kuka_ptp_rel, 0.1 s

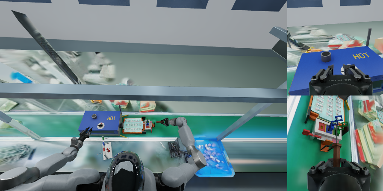R joints -28 45 -9 65 -9 15 -57, 620 -281 107, 41 54 -74, 87 3 50, 19. L joints 41 14 47 -113 -84 -28 -6, 470 441 238, 92 -15 -37, -17 -99 -1, 27. Camera -62 -48 1348, 66 -2 -75, 0 -100 3

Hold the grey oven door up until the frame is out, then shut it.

R: PTP_REL {A1 0.14, A2 -0.44, A3 0.19, A4 1.37, A5 0.59, A6 -0.84, A7 -0.79}
R: GRIP(0.0)
L: GRIP(28.2)
